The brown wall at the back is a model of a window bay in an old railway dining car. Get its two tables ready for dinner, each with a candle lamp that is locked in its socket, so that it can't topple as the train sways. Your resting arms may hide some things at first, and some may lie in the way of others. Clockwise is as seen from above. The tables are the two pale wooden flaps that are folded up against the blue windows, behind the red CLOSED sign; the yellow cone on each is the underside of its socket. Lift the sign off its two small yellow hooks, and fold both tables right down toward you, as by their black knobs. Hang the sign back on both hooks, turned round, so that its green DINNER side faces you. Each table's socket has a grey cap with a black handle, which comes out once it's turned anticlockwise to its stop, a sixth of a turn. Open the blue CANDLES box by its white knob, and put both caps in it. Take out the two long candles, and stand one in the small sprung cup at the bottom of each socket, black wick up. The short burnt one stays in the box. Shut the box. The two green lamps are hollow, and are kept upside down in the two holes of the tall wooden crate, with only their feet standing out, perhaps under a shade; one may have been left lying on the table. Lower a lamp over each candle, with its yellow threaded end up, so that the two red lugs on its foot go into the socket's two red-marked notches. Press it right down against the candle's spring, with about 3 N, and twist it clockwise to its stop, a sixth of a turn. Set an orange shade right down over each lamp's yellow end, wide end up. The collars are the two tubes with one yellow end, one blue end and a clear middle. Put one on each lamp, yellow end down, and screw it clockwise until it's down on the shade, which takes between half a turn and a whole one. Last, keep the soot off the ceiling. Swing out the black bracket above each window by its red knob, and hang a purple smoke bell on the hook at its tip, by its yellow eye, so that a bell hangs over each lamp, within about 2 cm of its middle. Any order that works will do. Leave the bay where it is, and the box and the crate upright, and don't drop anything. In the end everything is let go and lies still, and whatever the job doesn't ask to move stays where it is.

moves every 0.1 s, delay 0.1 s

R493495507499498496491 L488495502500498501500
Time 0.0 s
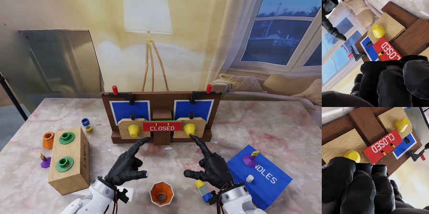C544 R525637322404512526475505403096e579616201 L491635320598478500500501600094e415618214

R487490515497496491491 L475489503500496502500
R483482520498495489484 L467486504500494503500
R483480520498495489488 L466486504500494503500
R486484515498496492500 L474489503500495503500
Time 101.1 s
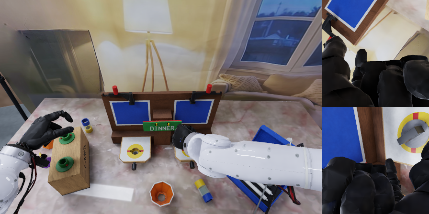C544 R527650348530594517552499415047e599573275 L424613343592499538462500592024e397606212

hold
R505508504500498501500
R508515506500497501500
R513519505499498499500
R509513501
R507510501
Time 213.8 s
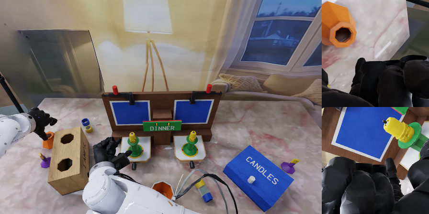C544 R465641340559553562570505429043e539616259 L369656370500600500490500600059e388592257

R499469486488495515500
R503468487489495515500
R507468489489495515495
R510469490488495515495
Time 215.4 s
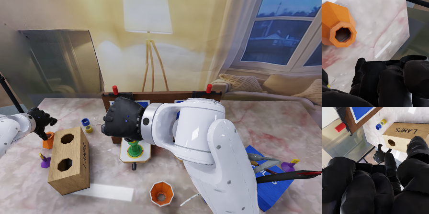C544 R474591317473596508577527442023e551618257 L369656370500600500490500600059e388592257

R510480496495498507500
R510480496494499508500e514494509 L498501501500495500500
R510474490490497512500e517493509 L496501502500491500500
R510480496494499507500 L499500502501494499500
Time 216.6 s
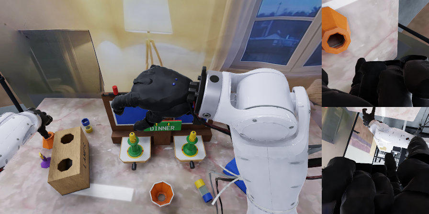C544 R484565306439575474571538441023e561614263 L365657371500600500461500592059e393595260

R504490496496499505500 L501499500500495500500
R504491496496499504500 L503499502501496499500
R503492497497499504500 L502498502501496500500
R502493498497499503500 L501498502500496500500
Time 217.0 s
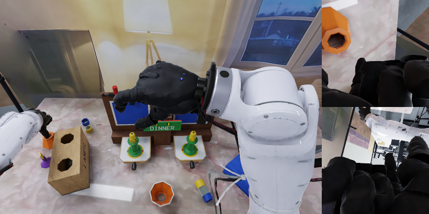C544 R486562304435570469570539440023e561614263 L365657370500600499455500589059e394596261

R502493497497499503500 L502498502500497500500
R502494497498499503500 L501499501501497500500
R502494498498499503500 L501500500501497500500
R501495498498500502500
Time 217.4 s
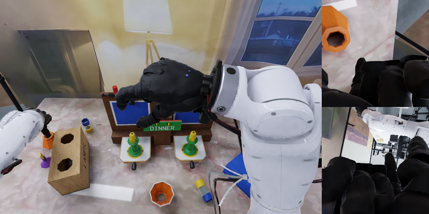C544 R487559303433566466570540440023e561614263 L366656371500600500450500587059e395597262

R500498500
hold
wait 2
L498512499
L496523498
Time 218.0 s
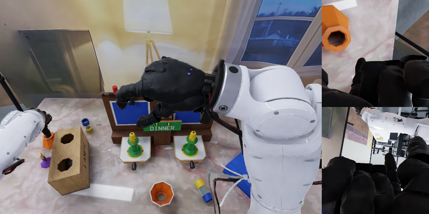C544 R487558303432565466569540440023e561614263 L366657371500600501450499586059e396597262

L496520496
L497516497
L497516499
L498514498
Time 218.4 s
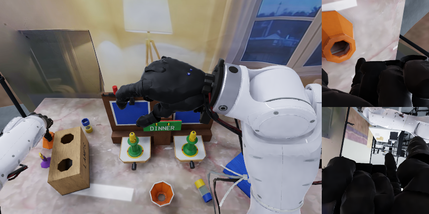C544 R487558303432565466569540440023e561614263 L365664370500600501450499586059e398598263

L499509499
L498507500
L499505500499500500460
L499502499499500500460
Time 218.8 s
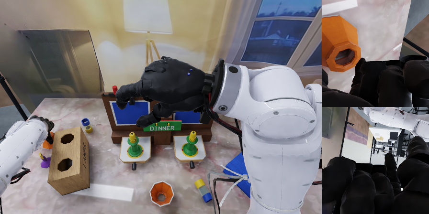C544 R487558303432565466569540440023e561614263 L364668370500600500449500586052e399599264

L500500500500500500460
L500501500500500500460
L500501500500500500460
L500497500
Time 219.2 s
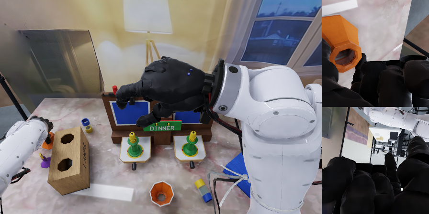C544 R487558303432565466569540440023e561614263 L364668370500600500449500586044e399599264

L500494500
L500488500
L499484500
L499488501
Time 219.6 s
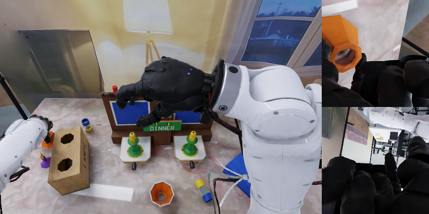C544 R487558303432565466569540440023e561614263 L364665370500600500449500586044e398599264

L499495501
hold
hold
L509494507502499495490
L518487514505499490490
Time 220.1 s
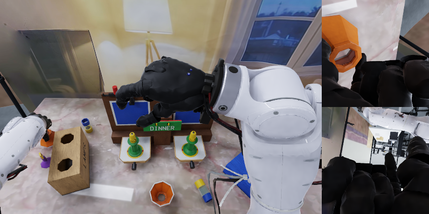C544 R487558303432565466569540440023e561614263 L365663370501600500449500586044e397598263

L525480520507499487490
L526479520506499487490
L521483516505499490490
L526480518506499487490
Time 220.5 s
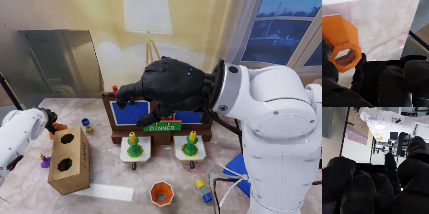C544 R487558303432565466569540440023e561614263 L374657376517598507448503585044e399598265

L533476520506499483490
L538471521507500482490
L539470519506501481490
L536475513504501482490
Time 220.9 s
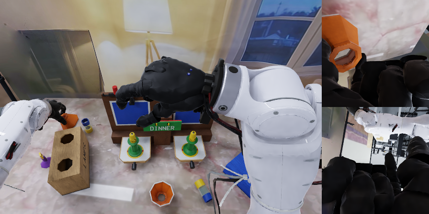C544 R487558303432565466569540440023e561614263 L387649382540591513449510585044e401598267

L532477509503501484490
L524483506502501489490
L526484502501502487490
L531484499500502483490
